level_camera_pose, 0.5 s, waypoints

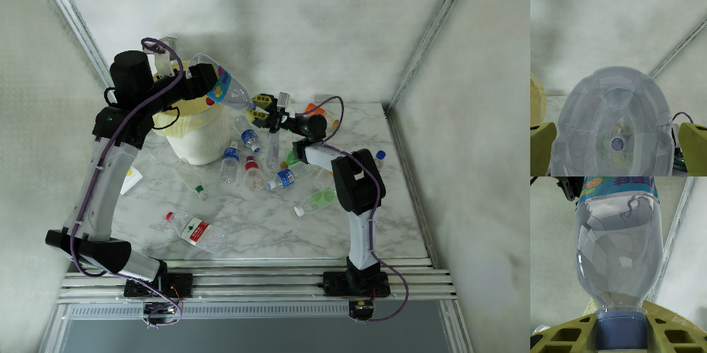R -33 608 588, -92 -38 10, 22 -30 93, 29. L -145 469 562, 59 18 79, 74 -52 -43, 79. Camera 963, 1 86 51, 100 -1 0
R492652397408462510522470593029 L464617390559518579574448457079

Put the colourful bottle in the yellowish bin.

R492652397408462510522470593000 L465617393558517580575450456080
